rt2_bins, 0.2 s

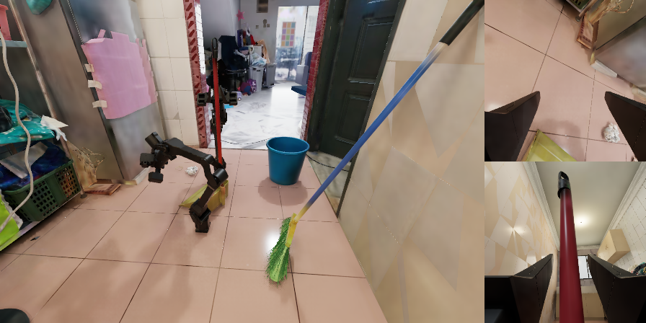R -73 79 660, -5 65 76, 100 10 -2, 41. L 266 144 269, 65 -25 -72, 21 -85 49, 80. Camera -251 963 782, 6 -88 -47, -100 -7 0

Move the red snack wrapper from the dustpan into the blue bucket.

0 128 129 128 126 128 127 14 128 128 128 128 128 128 17
